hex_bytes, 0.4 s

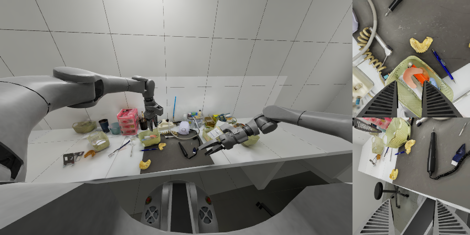R 168 451 428, -81 59 0, 57 78 25, 80. L -176 436 654, 0 99 12, -44 11 -89, 49. Base. Camera 591, 0 47 88, 100 -1 0

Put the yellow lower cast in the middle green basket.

800800800800800800513BA78BB8746F588E77F39B800800800
